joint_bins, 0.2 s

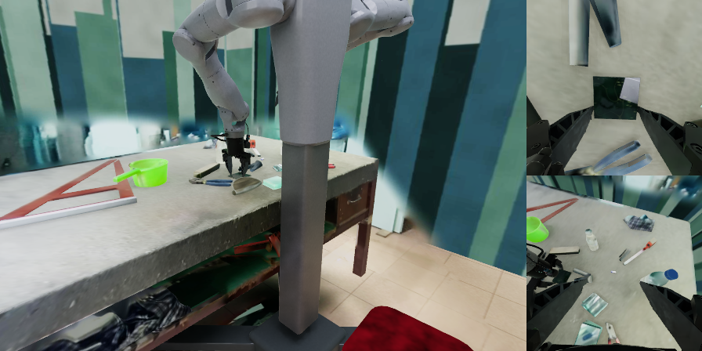R joints -42 12 19 -131 96 31 -18, 360 -299 276, 56 14 -82, 28 -96 2, 82. L joints 11 -92 49 -71 -82 40 -9, 343 -14 13, 1 0 -100, -100 -7 -1, 69. Camera -546 720 384, 67 -67 -31, -71 -71 0

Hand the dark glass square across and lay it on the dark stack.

126 126 125 121 129 124 118 253 122 131 125 118 125 131 131 174
